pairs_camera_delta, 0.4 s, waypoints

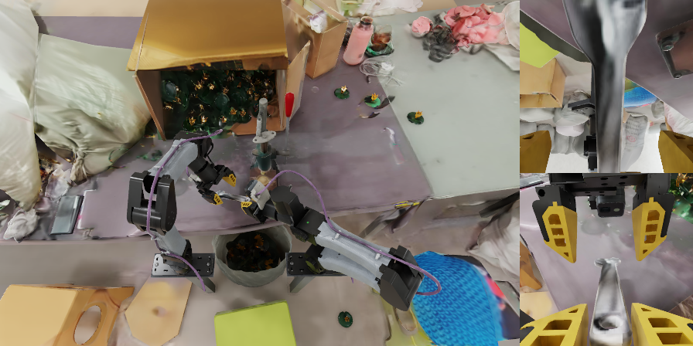R -42 89 901, -78 -20 60, 52 -74 42, 24. L -117 67 949, 53 65 55, 51 -76 40, 66. Camera 1002, 1 -49 -87

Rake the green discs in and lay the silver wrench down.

R: position x=+45 y=-9 z=-23 rotation rx=-0.2 ry=-0.1 rz=-1.6 grip=-24 | L: position x=-40 y=-26 z=-8 rotation rx=+6.0 ry=-3.8 rz=+7.7 grip=+9
